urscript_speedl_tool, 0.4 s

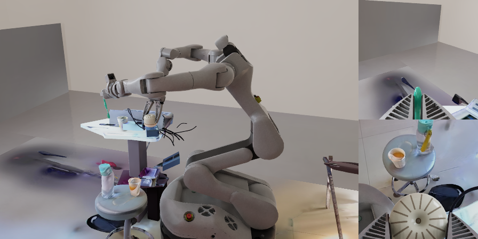R -168 651 1783, -24 89 -39, -85 0 52, 80. L -447 523 1865, -50 33 80, 84 -4 54, 9. Base. Camera 975, 0 34 94, 100 0 0

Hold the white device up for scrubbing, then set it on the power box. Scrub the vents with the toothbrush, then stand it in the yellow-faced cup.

speedl(in_tool([-0.028, 0.009, -0.010, -0.02, 0.01, -0.01]), a=5) # right
rq_move(170) # right
speedl(in_tool([0.011, 0.040, 0.024, -0.08, 0.09, 0.08]), a=5) # left
rq_move(255) # left
set_base([0.000, 0.000, 0.000])
